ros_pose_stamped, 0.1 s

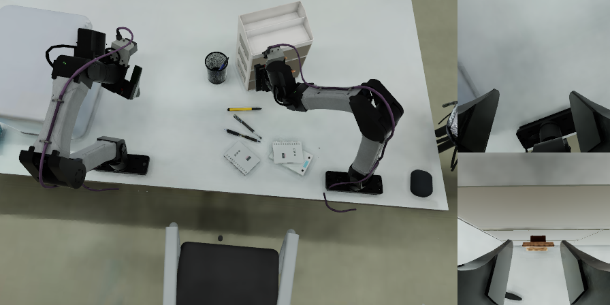R 360 -72 109, 84 33 -43, 37 -93 0, 57. L 198 380 219, 51 -24 -83, -42 -91 0, 86. Camera -301 20 1036, 35 1 -94, 8 -100 2
right_pose: {position: {x: 0.3598, y: -0.0724, z: 0.1090}, orientation: {x: -0.830, y: -0.161, z: -0.524, w: 0.099}}
right_gripper: {position: 0.0574}
left_pose: {position: {x: 0.1984, y: 0.3800, z: 0.2194}, orientation: {x: 0.933, y: -0.206, z: 0.287, w: 0.063}}
left_gripper: {position: 0.0862}

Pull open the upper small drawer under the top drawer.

right_pose: {position: {x: 0.3618, y: -0.0706, z: 0.1089}, orientation: {x: -0.829, y: -0.167, z: -0.524, w: 0.103}}
right_gripper: {position: 0.0582}
left_gripper: {position: 0.0870}
